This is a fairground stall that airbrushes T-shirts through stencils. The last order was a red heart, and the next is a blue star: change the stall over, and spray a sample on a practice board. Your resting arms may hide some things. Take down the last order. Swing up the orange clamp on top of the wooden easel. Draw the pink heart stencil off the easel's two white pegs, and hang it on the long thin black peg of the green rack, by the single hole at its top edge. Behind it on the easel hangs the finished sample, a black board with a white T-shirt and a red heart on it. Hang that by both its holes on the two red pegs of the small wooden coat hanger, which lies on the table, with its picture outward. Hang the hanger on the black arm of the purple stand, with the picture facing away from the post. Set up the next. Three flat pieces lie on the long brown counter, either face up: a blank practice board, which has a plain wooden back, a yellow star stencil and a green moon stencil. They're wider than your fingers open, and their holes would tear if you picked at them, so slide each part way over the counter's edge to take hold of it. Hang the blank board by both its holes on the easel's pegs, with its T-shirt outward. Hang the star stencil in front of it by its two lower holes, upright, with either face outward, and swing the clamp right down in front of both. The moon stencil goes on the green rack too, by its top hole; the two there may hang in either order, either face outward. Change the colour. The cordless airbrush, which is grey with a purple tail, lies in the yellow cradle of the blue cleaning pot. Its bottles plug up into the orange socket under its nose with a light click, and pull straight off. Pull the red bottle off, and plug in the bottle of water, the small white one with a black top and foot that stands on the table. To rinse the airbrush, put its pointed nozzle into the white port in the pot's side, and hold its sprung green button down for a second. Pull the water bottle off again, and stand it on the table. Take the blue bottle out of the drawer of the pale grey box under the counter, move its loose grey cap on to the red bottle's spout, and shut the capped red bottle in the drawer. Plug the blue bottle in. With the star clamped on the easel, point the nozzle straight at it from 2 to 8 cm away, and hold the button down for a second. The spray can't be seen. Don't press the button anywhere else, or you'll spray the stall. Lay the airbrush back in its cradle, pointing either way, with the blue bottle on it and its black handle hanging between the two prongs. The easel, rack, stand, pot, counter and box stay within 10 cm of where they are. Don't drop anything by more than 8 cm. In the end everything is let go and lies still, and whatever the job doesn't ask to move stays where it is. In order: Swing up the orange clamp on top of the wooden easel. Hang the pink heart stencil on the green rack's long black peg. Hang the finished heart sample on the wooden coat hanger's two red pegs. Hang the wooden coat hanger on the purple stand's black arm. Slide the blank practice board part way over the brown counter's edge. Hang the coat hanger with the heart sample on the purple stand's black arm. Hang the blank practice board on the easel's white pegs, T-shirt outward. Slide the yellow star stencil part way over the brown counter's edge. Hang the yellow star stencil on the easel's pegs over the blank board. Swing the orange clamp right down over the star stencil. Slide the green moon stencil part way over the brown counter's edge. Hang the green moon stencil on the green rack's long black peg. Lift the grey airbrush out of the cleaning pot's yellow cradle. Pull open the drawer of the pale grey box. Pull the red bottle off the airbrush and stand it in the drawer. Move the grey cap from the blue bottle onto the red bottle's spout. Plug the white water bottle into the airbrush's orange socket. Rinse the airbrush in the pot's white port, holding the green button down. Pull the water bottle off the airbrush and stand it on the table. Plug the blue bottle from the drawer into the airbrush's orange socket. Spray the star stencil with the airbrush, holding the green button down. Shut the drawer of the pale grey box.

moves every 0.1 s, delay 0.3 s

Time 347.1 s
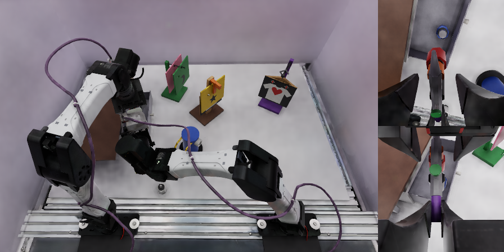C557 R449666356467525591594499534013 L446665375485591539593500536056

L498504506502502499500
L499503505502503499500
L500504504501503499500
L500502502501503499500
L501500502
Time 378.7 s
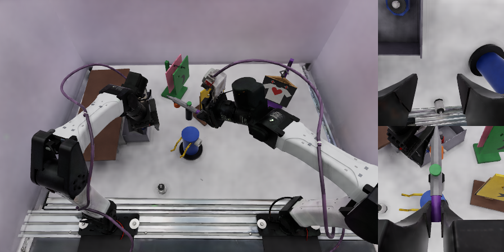C557 R502645355422541548553502585013 L461682361512596527596482521060

L519488404463480498500
L520485408463480499500
L516488429471483499500
L512492448478486499500
L506503468485490500500
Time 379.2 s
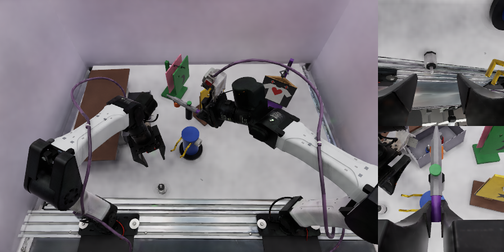C557 R502644355422541548553502585013 L468683330515598490591490541060

L503512481489493501500
L500517486492495501500
L500519489494497501500
L499513491494497502500
L500505492495498501500
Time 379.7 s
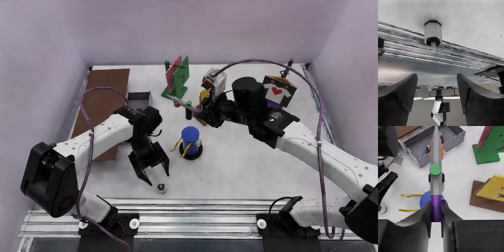C557 R502644355422541548553502585013 L472685316518595474585498552060

L500500493496498501500
L499498492495498501500
L499498491495498502500
L498497490494498502500
L498497490495498502500
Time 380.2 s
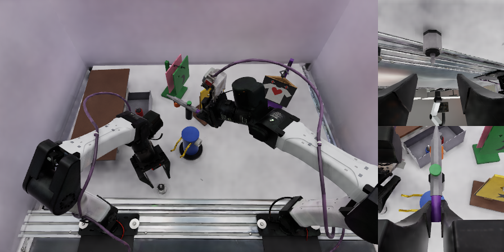C557 R502644355422541548553502585013 L472690316519595474585498553060

L497497491495499502500
L497498493496499502500
L498499495
L499500498
hold
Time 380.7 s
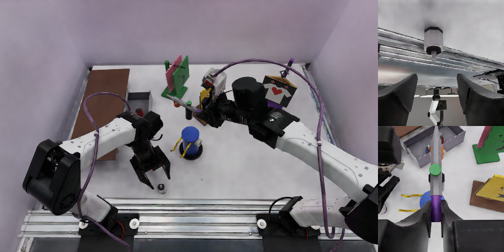C557 R502644355422541548553502585013 L472689315519594471584500554060

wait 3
L501505502502501500500
L502511503
L502516503
L502519505
L502520506503500499500
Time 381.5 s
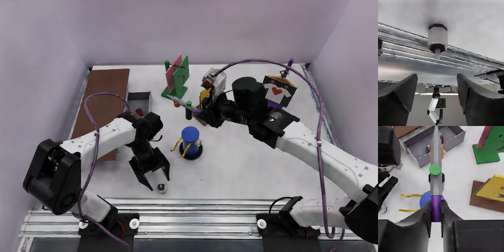C557 R502644355422541548553502585013 L472690314518593469584502555060

L502521507504500498500
L502520507504500498500
L502520507504500498500
L503516508504500498500
L503513508504500498500
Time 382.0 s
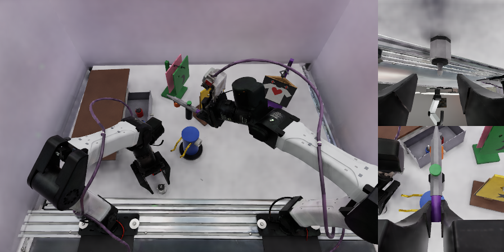C557 R502644355422541548553502585013 L471696312517593467584504554060

L502511507503500499500
L502510506503500499500
L501508505
L501506505
L501503505503500499500
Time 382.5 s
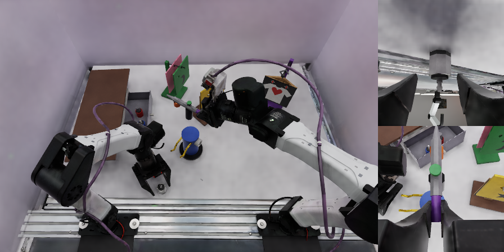C557 R502644355422541548553502585013 L472701313517593467584504554060

L501503505
L501502505
L501502504
L500502504502500500460
L499501502501500500460
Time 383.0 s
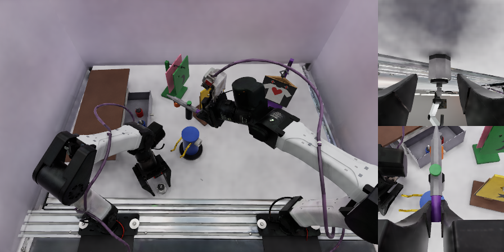C557 R502644355422541548553502585013 L472702313517593468584503554060

L499493501501500500460
L498486501501500500470
L498481500501500501470
L498476499500500501470
L500475502
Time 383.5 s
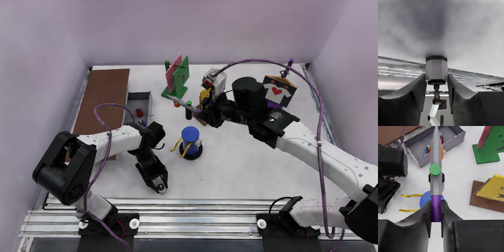C557 R502644355422541548553502585013 L472702313518593469584502554031

L501477505
L500483504
L500487503
L500489502
L500489503
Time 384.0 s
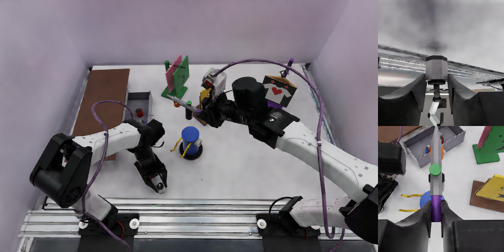C557 R502644355422541548553502585013 L472698313517593467584504554031

L500489504503500499490
L500489504503500499490
L501491504503500499490
L501494503
L500498501
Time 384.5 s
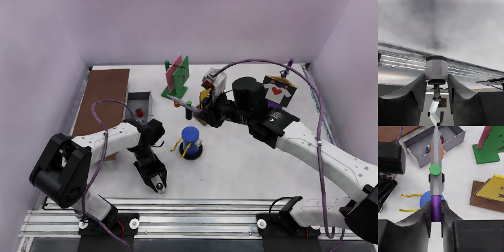C557 R502644355422541548553502585013 L472697312517593467584504554031

hold
hold
hold
hold
R504499495508497497490 L494496510501499500490
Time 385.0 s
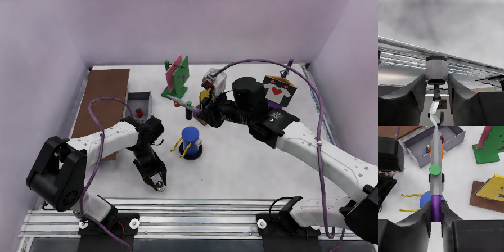C557 R502644355422541548553502585013 L472695313517593469584502554031

R507497490516495494490 L488492519501497500490
R512496485523493491490 L487481538504490500490
R514497482527492489490 L488475551507484500490
R509507482525491487490 L494468559507480498490
R505518485522491486490 L497466562507478495490
R501525490515493487490 L500466563506477493490
